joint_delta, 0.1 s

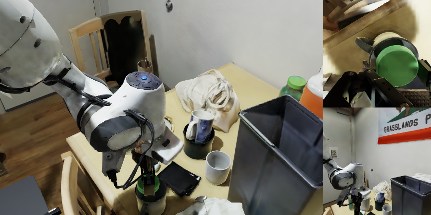R joints -6 5 3 -147 -1 152 26, 448 -20 118, 0 1 -100, 50 87 1, 60. Camera 208 -417 782, 44 62 -65, 81 -58 0

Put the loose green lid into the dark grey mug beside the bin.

R503539496510485529514460
